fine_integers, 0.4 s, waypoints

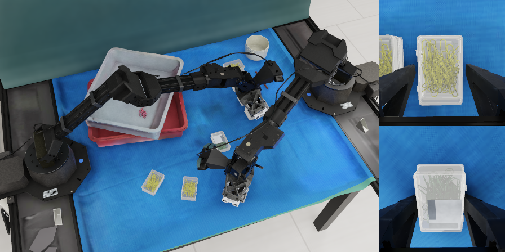R -241 -20 14, 0 0 -100, 75 -66 -1, 41. L 12 -199 39, 1 -46 -89, -100 -2 0, 51. Camera -646 269 1039, 54 -19 -82, -32 -95 1
-24110,-2044,1428,-28545,-12999,22,4134,1157,-19875,3927,19758,-19290,4818,5142

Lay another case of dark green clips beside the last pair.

-23790,-4984,4537,-28808,-13238,-5,3074,395,-16822,7861,19943,-19434,4621,5186
